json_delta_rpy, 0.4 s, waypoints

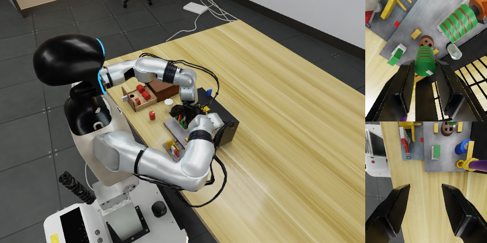R 267 -114 122, -2 27 -96, 100 3 -1, 43. L 308 -4 89, 8 -9 -99, 66 75 -2, 24. Camera -16 -480 790, 33 56 -76, 86 -51 0

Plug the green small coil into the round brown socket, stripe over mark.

{"right": {"position": {"x": 0.2, "y": -0.2, "z": 0.1}, "rotation": {"roll": 0.0, "pitch": 0.0, "yaw": 0.1}, "grip": 0.56}, "left": {"position": {"x": 2.0, "y": 0.5, "z": -6.1}, "rotation": {"roll": -0.2, "pitch": -0.6, "yaw": -0.2}, "grip": 0.00}}
